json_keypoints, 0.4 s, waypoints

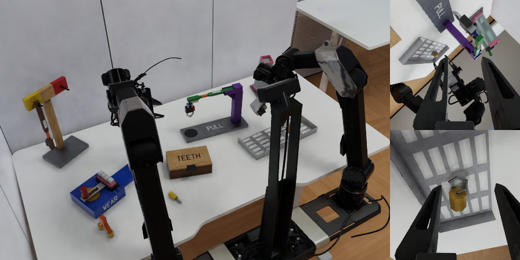R 296 -241 75, 13 -8 -99, 98 -13 14, 54. L 401 149 190, 30 -75 -60, 73 -23 65, 35. Camera -504 504 922, 68 -36 -65, -48 -88 -1
{"right": {"points": [280.6, -230.7, 193.7, 259.6, -235.6, 70.0, 331.8, -245.5, 80.0]}, "left": {"points": [365.0, 238.1, 261.4, 420.7, 142.2, 207.8, 380.7, 154.9, 172.0]}}

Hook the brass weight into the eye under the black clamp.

{"right": {"points": [283.6, -251.5, 185.8, 246.5, -277.7, 68.7, 320.7, -276.1, 68.3]}, "left": {"points": [365.0, 237.8, 261.4, 421.2, 141.8, 208.2, 380.1, 154.8, 171.5]}}
